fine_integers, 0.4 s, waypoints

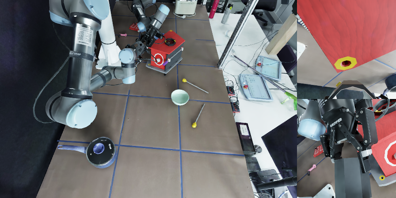R 261 -211 272, 7 81 -58, 73 -44 -52, 87. L 289 -146 264, -48 -56 -68, 63 -76 18, 66. Camera 404 -1125 1024, -3 57 -82, 100 7 1
26119,-21081,27249,-20751,-8623,-5355,8741,28917,-14616,26363,24277,7670,-9563,6613

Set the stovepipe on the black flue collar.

21141,-24117,23225,-21373,-2028,-6314,8736,28930,-14613,26349,24278,7679,-9558,2574
